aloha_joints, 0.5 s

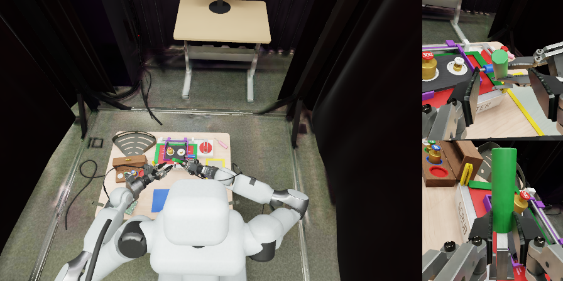R joints -22 50 -45 107 23 -16 -2, 448 139 170, 47 79 -39, 86 -31 40, 20. L joints 100 -43 -45 -123 -62 20 21, 405 197 220, 71 -62 -34, -47 -78 42, 47. Camera -104 -27 1366, 51 0 -86, 3 -100 2
[1.752, -0.750, -0.785, -2.140, -1.086, 0.352, 0.361, 0.47, -0.388, 0.881, -0.783, 1.871, 0.407, -0.271, -0.043, 0.20]

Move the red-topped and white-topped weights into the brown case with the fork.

[1.748, -0.749, -0.781, -2.140, -1.086, 0.354, 0.359, 0.48, -0.388, 0.884, -0.779, 1.872, 0.408, -0.267, -0.046, 0.07]
